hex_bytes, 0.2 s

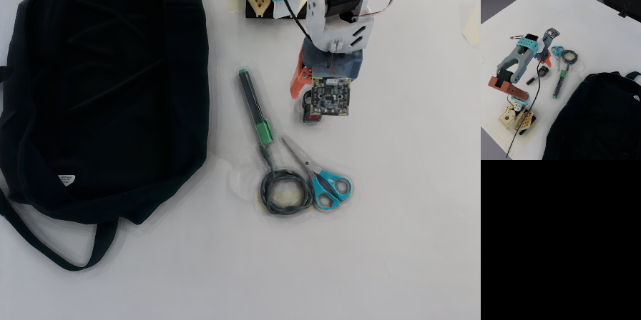R 83 447 193, 7 97 -21, 99 -9 -7, 38. Camera 530, -5 97 23, 100 5 0

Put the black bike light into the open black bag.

82F8448D480A873782A6F
